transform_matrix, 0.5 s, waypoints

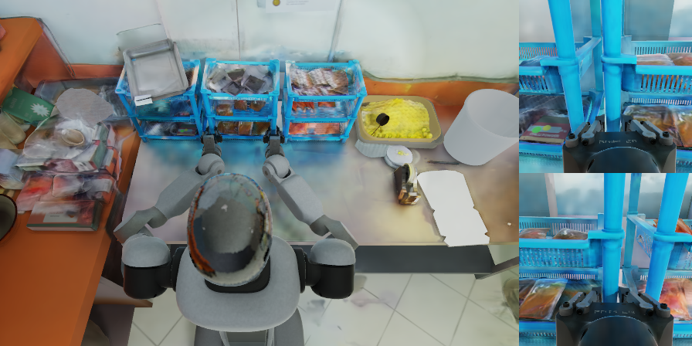R 717 -111 97, 95 -2 -32, -2 -100 1, 25. L 719 168 91, 94 11 -34, 11 -99 -1, 25. Camera -182 -44 1193, 51 0 -86, 0 -100 0
right matrix: 0.320 -0.019 0.947 0.717 -0.001 -1.000 -0.020 -0.111 0.948 0.006 -0.320 0.097; gripper: 0.025
left matrix: 0.338 0.108 0.935 0.719 0.026 -0.994 0.105 0.168 0.941 -0.012 -0.338 0.091; gripper: 0.025

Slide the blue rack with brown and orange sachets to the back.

right matrix: 0.309 -0.018 0.951 0.717 -0.005 -1.000 -0.017 -0.111 0.951 0.000 -0.309 0.097; gripper: 0.040
left matrix: 0.330 0.103 0.938 0.719 0.025 -0.995 0.101 0.168 0.944 -0.010 -0.330 0.091; gripper: 0.040
